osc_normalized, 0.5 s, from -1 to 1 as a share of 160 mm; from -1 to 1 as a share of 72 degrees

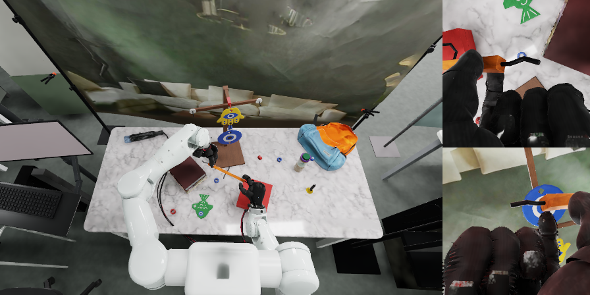R 397 -89 215, 61 73 -31, -76 43 -49, 23, tips -22 -149 181, -17 -171 174, -14 -128 91, -2 -131 77, 6 -133 70. L 459 55 255, -76 -32 -57, 57 10 -82, 10, tips -25 155 191, -10 159 185, -29 126 96, -17 127 82, -2 122 75. Camera -26 -5 1291, 49 2 -87, 1 -100 -1

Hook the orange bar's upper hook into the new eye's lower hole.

[-0.376, -0.080, 0.034, 0.000, 0.000, 0.000, 0.45, 0.000, 0.000, 0.000, 0.000, 0.000, 0.000, 0.000, 0.000, 0.000, 0.000, 0.000, 0.000, 0.000, 0.000, 0.000, 0.225, -0.029, -0.091, -0.100, -0.284, 0.095, 1.00, 0.000, 0.000, 0.000, 0.000, 0.000, 0.000, 0.000, 0.000, 0.000, 0.000, 0.000, 0.000, 0.000, 0.000, 0.000]
